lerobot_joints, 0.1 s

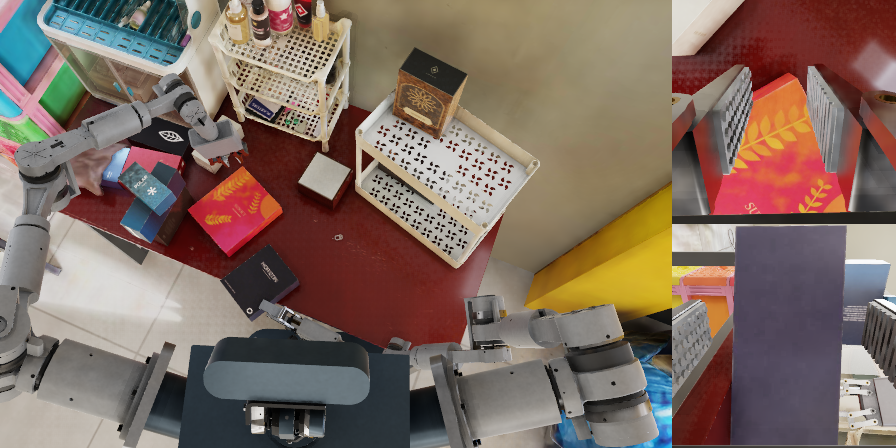R joints -78 111 10 -34 42 -51 -108, 193 131 27, 43 90 -9, 4 8 100, 74. L joints 20 72 -15 -55 102 -63 114, 558 239 94, 16 -5 -99, 29 -95 10, 28. Camera -40 -48 1334, 33 1 -94, 4 -100 0
{"right_j1.pos": -77.6, "right_j2.pos": 110.5, "right_j3.pos": 10.0, "right_j4.pos": -34.1, "right_j5.pos": 42.1, "right_j6.pos": -51.0, "right_j7.pos": -108.3, "right_grip.pos": 92, "left_j1.pos": 20.0, "left_j2.pos": 72.0, "left_j3.pos": -14.6, "left_j4.pos": -54.9, "left_j5.pos": 102.3, "left_j6.pos": -62.8, "left_j7.pos": 114.1, "left_grip.pos": 35}

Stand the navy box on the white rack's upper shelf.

{"right_j1.pos": -77.0, "right_j2.pos": 112.1, "right_j3.pos": 10.4, "right_j4.pos": -31.6, "right_j5.pos": 41.6, "right_j6.pos": -51.4, "right_j7.pos": -107.4, "right_grip.pos": 94, "left_j1.pos": 20.0, "left_j2.pos": 72.0, "left_j3.pos": -14.6, "left_j4.pos": -54.9, "left_j5.pos": 102.3, "left_j6.pos": -62.8, "left_j7.pos": 114.1, "left_grip.pos": 37}
